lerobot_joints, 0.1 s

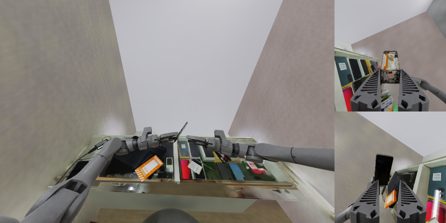R joints 16 -75 -111 -92 117 -10 53, 512 -120 180, 39 91 -12, 39 -28 -88, 69. L joints 33 27 15 -75 -62 57 -57, 519 -26 201, 20 -98 5, -42 -4 91, 68. Base. Camera 46 26 662, 87 0 -50, 0 -100 0
{"right_j1.pos": 16.4, "right_j2.pos": -74.7, "right_j3.pos": -110.6, "right_j4.pos": -91.7, "right_j5.pos": 116.7, "right_j6.pos": -9.7, "right_j7.pos": 52.7, "right_grip.pos": 58, "left_j1.pos": 32.6, "left_j2.pos": 26.8, "left_j3.pos": 14.7, "left_j4.pos": -74.6, "left_j5.pos": -62.2, "left_j6.pos": 56.9, "left_j7.pos": -56.9, "left_grip.pos": 57, "forward.pos": 0.0, "left.pos": 0.0, "turn_left.pos": 0.0}

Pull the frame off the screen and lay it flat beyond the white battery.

{"right_j1.pos": 14.0, "right_j2.pos": -73.2, "right_j3.pos": -110.6, "right_j4.pos": -91.4, "right_j5.pos": 120.8, "right_j6.pos": -7.5, "right_j7.pos": 54.7, "right_grip.pos": 58, "left_j1.pos": 35.1, "left_j2.pos": 25.2, "left_j3.pos": 11.9, "left_j4.pos": -75.4, "left_j5.pos": -65.7, "left_j6.pos": 59.3, "left_j7.pos": -54.1, "left_grip.pos": 23, "forward.pos": -0.3, "left.pos": 0.1, "turn_left.pos": 0.0}
